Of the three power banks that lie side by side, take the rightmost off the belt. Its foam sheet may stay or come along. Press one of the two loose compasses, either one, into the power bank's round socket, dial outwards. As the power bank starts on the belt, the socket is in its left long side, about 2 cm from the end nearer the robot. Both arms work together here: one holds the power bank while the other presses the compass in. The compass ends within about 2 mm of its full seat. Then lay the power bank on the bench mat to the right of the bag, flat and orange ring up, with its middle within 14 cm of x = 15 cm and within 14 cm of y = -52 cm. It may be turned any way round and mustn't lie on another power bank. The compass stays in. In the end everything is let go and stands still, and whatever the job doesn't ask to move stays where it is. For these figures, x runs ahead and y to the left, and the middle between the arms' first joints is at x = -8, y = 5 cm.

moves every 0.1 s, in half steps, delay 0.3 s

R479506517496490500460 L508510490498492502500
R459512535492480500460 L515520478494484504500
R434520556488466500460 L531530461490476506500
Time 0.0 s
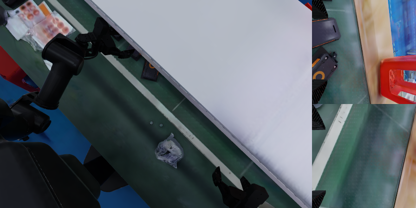C582 R578694209520582553593502463105e489646146 L465690361572557540549499413105e380653263

R420524568484458498460 L535534457490468508500e541506467
R406528577482452497465 L548540445486466508500e529502481
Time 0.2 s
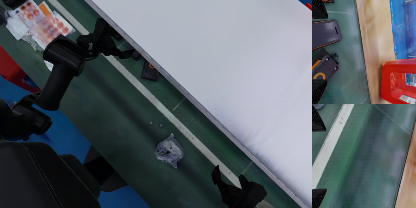C582 R574695212517584552595500469085e490646145 L466693359568559543554498416105e383654260

R397532583480450497475 L546544443486466510500
R395534585480448497487 L548544441486464510500
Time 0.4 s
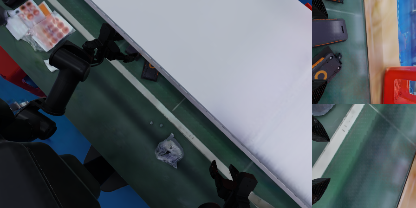C582 R569697217512586550598499479064e491645144 L468696357562562548562498422105e387654257

R393534583480446495495 L544548441484464510500
R396536577480446493500 L542552443484464512500
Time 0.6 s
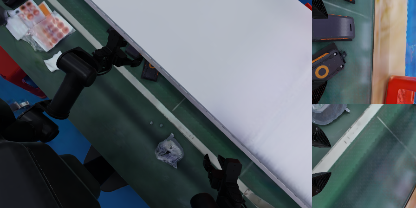C582 R557701227503590544600496500039e495644144 L473701351550567554575497434105e390655255

R392538575478444495500 L544552445486464512500
R394542569478444493500 L542546449488468510500
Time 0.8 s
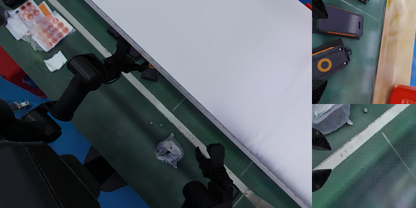C582 R546704235498593537598495520035e500643147 L476706345540572557584496446105e393655256

R400542565478444489500 L537540453488472508500
R398544557478444487500 L527530467492480506500
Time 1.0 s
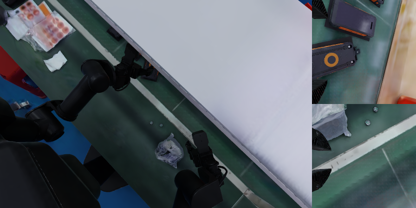C582 R538707241494595531594495534034e503643150 L479710341531576558590497456105e395655257

R400544555480446487500 L521522477494486506500
R413544541482452487500 L510512488496492504500e503498526
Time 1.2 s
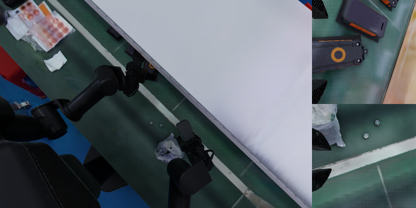C582 R528711247492597522585495552034e507644157 L483714336521579557594498467105e399655259

R425540532484456488500 L508504496
R445530520488468492500 L498500502
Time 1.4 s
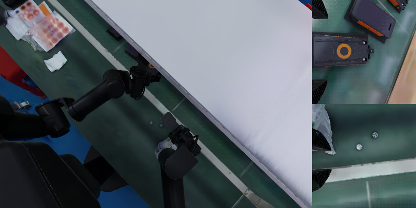C582 R518716253493599513573496568034e509645165 L485717333516581556597499474105e401654261

R460522515490478494500
R484510506494488496500e507496522 Le485498524
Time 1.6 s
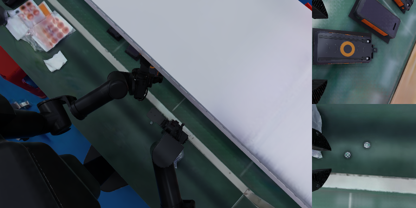C582 R507721257497600504558498582034e508647173 L487718332514582556597500476105e402654264

R494502504e510496508 Le485498524
R506498502 L500500504
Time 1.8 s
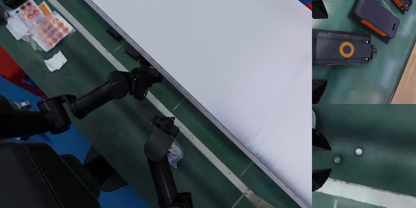C582 R504723258499600502552499585034e508647176 L487718332514582556597500476105e402654265

hold
hold
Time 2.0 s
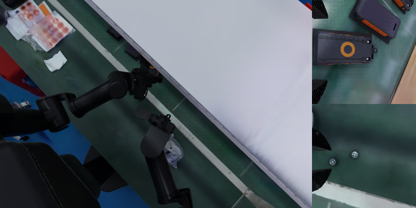C582 R502724259499600500549501587034e508647178 L486718332514582556597500476105e401654266

hold
hold
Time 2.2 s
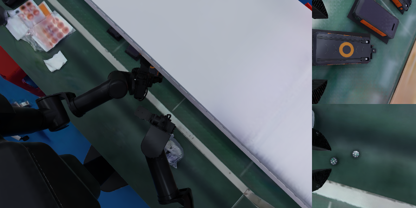C582 R502724259500600500549500587034e508647178 L487718332514582556597500476105e401654267

hold
hold
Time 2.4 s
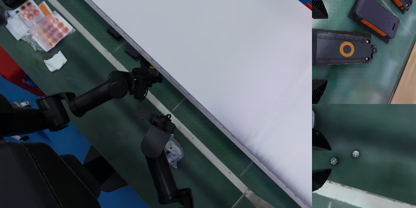C582 R502724259500600500549500587034e508647178 L487718332514582556597500476105e401654267

hold
hold
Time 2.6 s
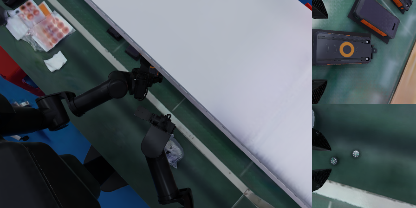C582 R502724259500600500549500587034e508647178 L487718332514582556597500476105e401654267

R500508500 L502518514496502500500
R500514502 L505536528492502502500
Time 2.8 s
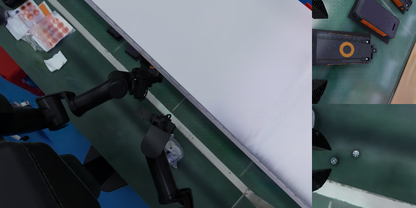C582 R502724259500600500549500587034e508647178 L487718332514582556597500476105e401654267

R498520502 L507556546490502504500
R498524502 L512570552490502504500e534480571
R498530500 L507562544494502504500e526480567
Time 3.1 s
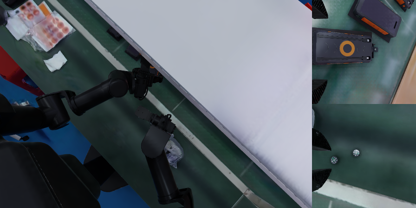C582 R503725259500600500549500587034e508647179 L487722334514584553597500475105e403653270

R498532498 L505546536
R496530498 L507534518
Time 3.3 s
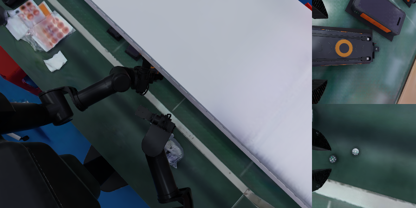C582 R503727260500600500549500587034e508647179 L489729339514586549597499475105e405652276

R496526498 L506528514
R496520498 L506520508e509490522
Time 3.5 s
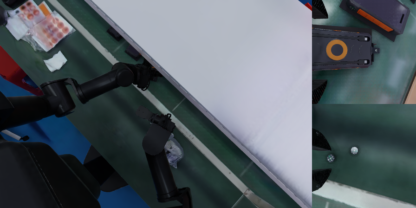C582 R503730260500600500549499587034e507648180 L489734343513586549596500474105e408650281

R498516498 L506512506e503490524
R498508498 L502504506
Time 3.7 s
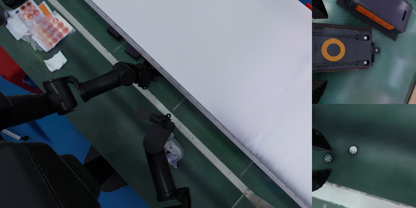C582 R503733260500600500549500587034e506648180 L489737345513586549596500474105e410649282

R496504498
R496502498
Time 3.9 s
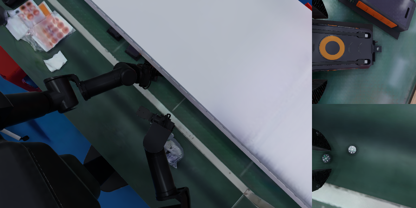C582 R503734260500600500549500587034e506648180 L490738345513586549597500474105e411648284

R496502498
hold
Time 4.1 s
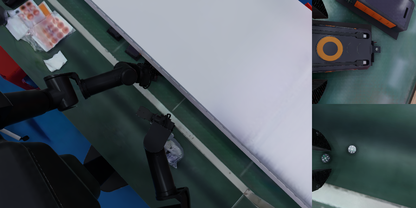C582 R503734260500600500549500587034e505648180 L490739346513586549596500474105e411648285

hold
hold
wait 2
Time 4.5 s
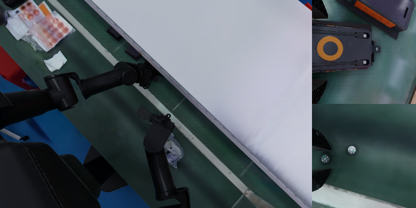C582 R503735260500600500549500587034e505648180 L490739346513586549596500474105e411648285

R500504500
R500508498
R500508496
R500506496
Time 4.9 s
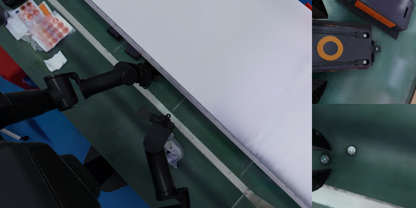C582 R503735260500600500549500587034e505648180 L490739346513586549596500474105e411648285

R500504498
R500504500
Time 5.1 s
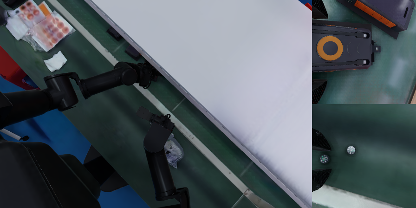C582 R503735260500600500549500587034e505648180 L490739346513586549596500474105e411648285

R500506500
R500506500
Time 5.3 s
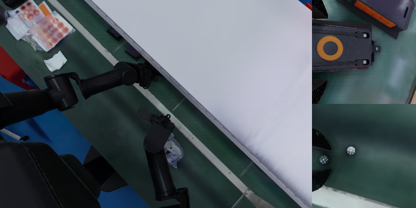C582 R503736259500600500549500587034e505648180 L490739346513586549596500474105e411648285

R500500500
hold
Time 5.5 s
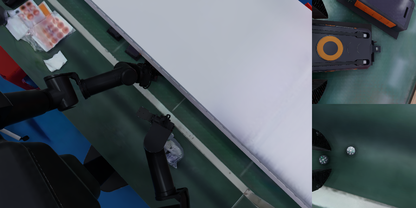C582 R503736260500600500549500587034e505648180 L490739346513586549596500473105e411648285

hold
hold
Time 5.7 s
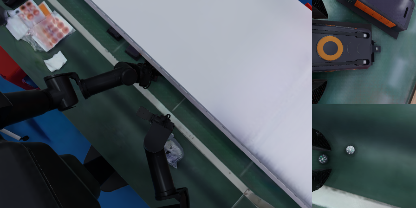C582 R503736260500600500549500587034e505648180 L490739346513586549596500473105e411648285

R500496500
R500490500
R500492500
R502494502
R504498500
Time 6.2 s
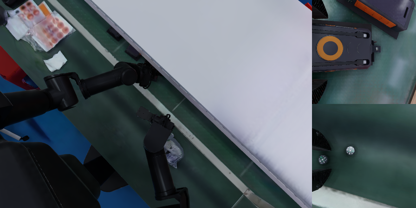C582 R502736260500600500549500587034e505648180 L490739346513586549596500473105e411648285

hold
hold
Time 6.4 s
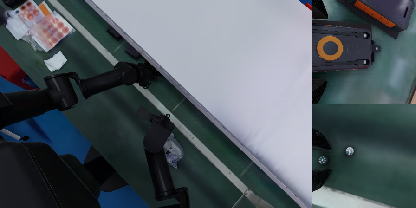C582 R502735260499600500549500587034e505648180 L490739346513586549596500473105e411648285

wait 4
R500498502500500500476 L500500500500500500460
R500500500500500500476 L500500500500500500460
R500500500500500500482 L500500500500500500460
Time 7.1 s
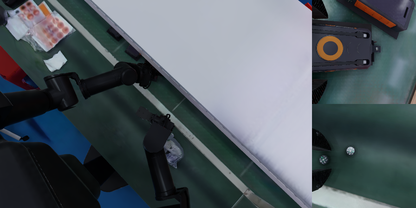C582 R502735260500600500549500587034e505648180 L490739346513586549596500473105e411648285

R498500500500500500493 L500500500500500498460
R498500500500500500495 L500500500500500498460
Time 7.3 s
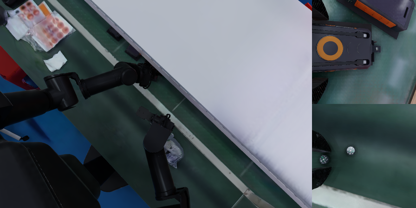C582 R502735260500600500549500587017e505648180 L490739346513586549596501474085e411648285

R498500500500500500495 L500500500500500500460
R500500500500500500495 L500500500498500500460
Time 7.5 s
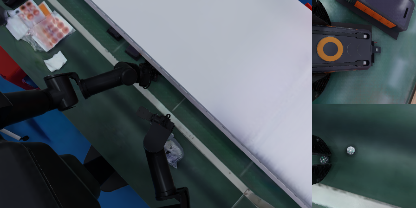C582 R502735260500600500549500587016e505648180 L490739346513586549596500474085e411648285

R500490500500500500505 L496474496500500500490
R500478500 L494448492502502502490
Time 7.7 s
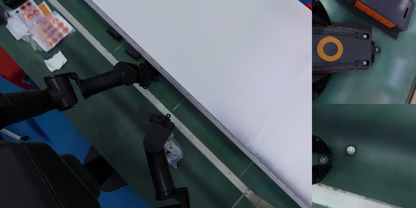C582 R502735260500600500549500587016e505648180 L490739346513586549596500474085e411648285

R500466502502502502500 L496436496518512513490
R502458504 L500436500529520521490
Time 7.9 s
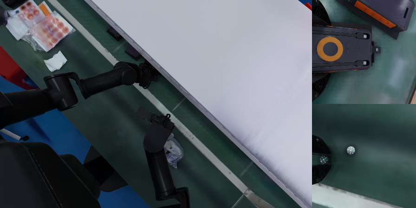C582 R502735260500600500549500587016e505648180 L489738345513586548596500474085e410648285

R502452506502504504500 L508454492533528527490e498494516
R500448508502506506500 L510468492535532529490e507490518
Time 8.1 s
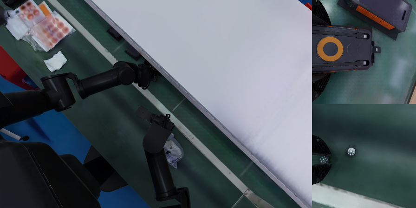C582 R502731260499600500549501587016e506648179 L488731344511585552595506471085e407649285

R502446510502508508500 L508470500539532531490
R502446512504510510500 L508468498539530531490
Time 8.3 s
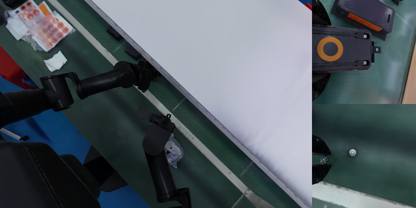C582 R502728260498600500550501587016e507648179 L488728343509581558592515465085e406649285

R502446512504512510500 L510470496539530531490
R500448512504512512500e528486507 L510470496539530531490
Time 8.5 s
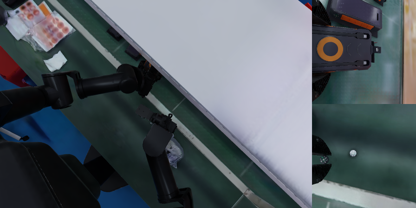C582 R501723260495600500552502585016e508647179 L489725342508574567585530457085e407648287

R498448514504510512500e534482511 L510470496539530531490
R504446514504510508500 L510470498539530531490
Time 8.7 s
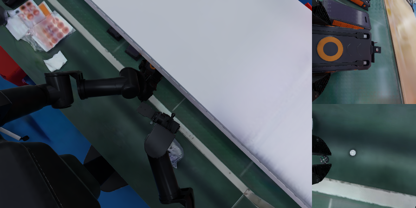C582 R501717261491600501555504583016e510646179 L489722342507565576576546454085e408647287

R498446514504512510500 L508470498539530531490
R498448514506512510500 L508468496539530531490
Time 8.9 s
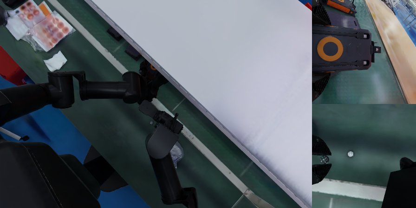C582 R501711262486599503559506580016e512645180 L490719341510552585561564453085e410647287

R497448520510514510500e528482507 L510468494539530531490
R495448522510514510500e532480507 L510468496541530531490
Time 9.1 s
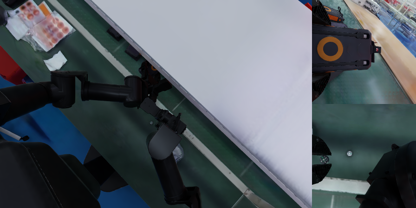C582 R500706263482598504562508578016e514644181 L491717341515542590548576456085e412646288

R501450526512514504500 L512468488541532529490e500506488
R493454526516516506500 L515468478541534529490e494508486
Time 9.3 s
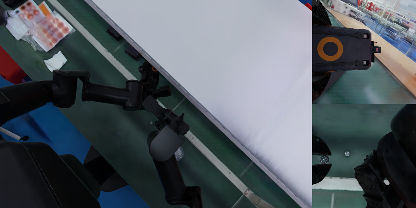C582 R499701265478597508566509575016e516642181 L491715340520532592534586462085e413646288

R491460528518516507500 L511476460537532527490
R491464528516516504500e500500500 L515476450539534525490
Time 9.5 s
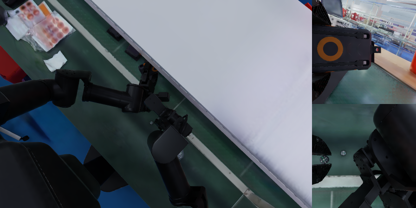C582 R499695267477596513569507572016e518641182 L492711339529520594520594473085e413646287

R491468528516516502500e498502502 L520472441541536523490
R493468530518514501500 L522472435541538523490
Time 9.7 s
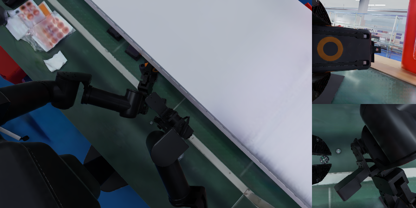C582 R499692269476595519572505569016e517642182 L493710337535514592510598481085e412647286

R491474528518516501500 L526474417539540521490e486510484
R489478528518516503500 L529472407539542519490e487510482
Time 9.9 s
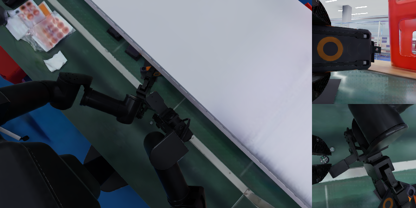C582 R498689272476594526577502564016e517642181 L494708331546506589499600494085e412647286

R489480528518514501500 L525480395536540517490
R491482526518514501500 L525480393536542517490
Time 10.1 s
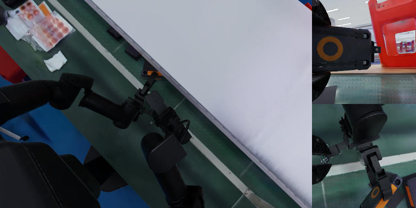C582 R497685276479591535581497559016e514644181 L497705322561496579489598513085e411648285

R489484522516512500500 L527478403534538515490
R491488520514512500500e440526492 L525478415532534513490
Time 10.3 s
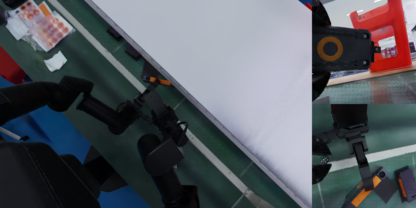C582 R497683278480589540583494555016e512645181 L499704314569493572485596524085e411649283

R494490516510510500500e444522494 L522480435524526509490
R490498508506506502500 L517482452516520506490
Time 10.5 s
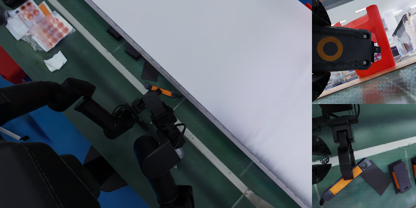C582 R496681281482587547586490551016e508647180 L501703304579490561483591537085e411648283

R498500504 L511486476508512502490e496500502
L506488488504506498490e492504496
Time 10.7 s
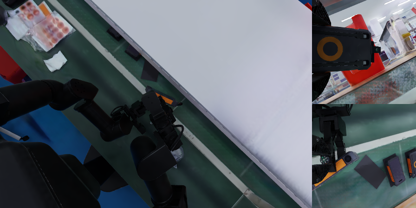C582 R495679284485584553588487546016e502650180 L503702295586489549483585549085e413648284

L498496498
L502494500
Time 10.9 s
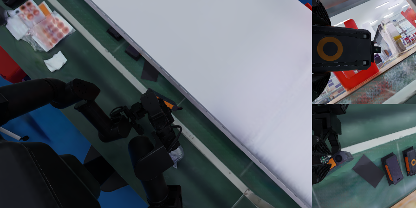C582 R495679284486583554588487545016e500650179 L504701293588490546483584552085e414647284

L504490500
L504490500
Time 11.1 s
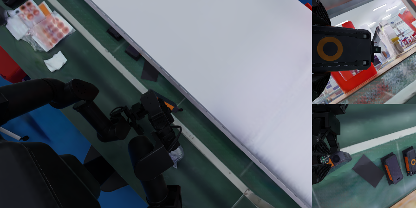C582 R495679284486583554589487545016e499651179 L504701292589490545483584552085e413648284

L502492500
L502494500
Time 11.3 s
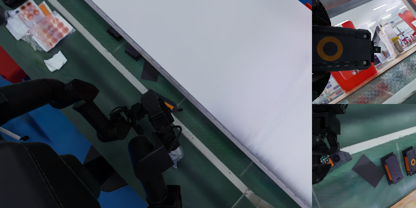C582 R495679284486583554589486545016e499651179 L504701292589490545483583552085e413648284

hold
hold
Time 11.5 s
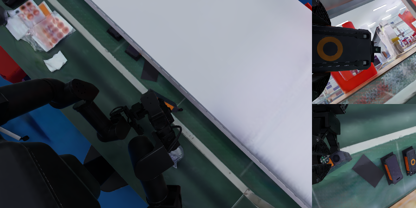C582 R495679284486583554589486545016e499651179 L504701292589489544484583553085e413648284

hold
hold
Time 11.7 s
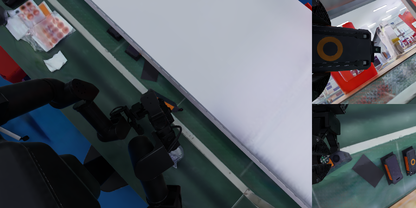C582 R495679284486583554589486545016e499651179 L504700292589489544484583553085e413648284

R492510516500500500490
R483518532
R483524526
R491526518
R498522510
